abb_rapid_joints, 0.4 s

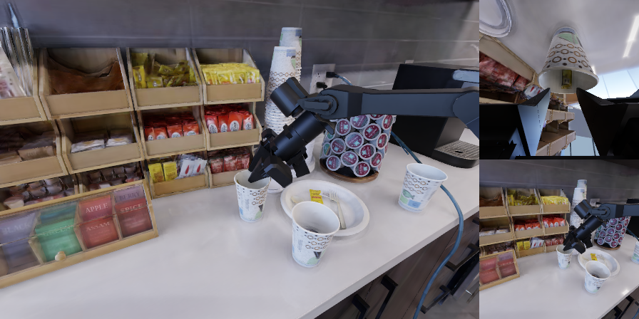R joints 24 135 125 -44 -23 149, 514 302 128, 34 58 -74, -88 47 -3, 42. Camera 99 537 417, 80 -38 -47, -43 -90 2
MoveAbsJ [23.8,134.8,125.5,-44.4,-23.2,148.9], vmax, fine, tool0;
g_MoveTo 42.0;

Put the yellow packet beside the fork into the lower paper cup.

MoveAbsJ [23.6,134.0,128.2,-48.0,-23.2,148.6], vmax, fine, tool0;
g_MoveTo 76.6;
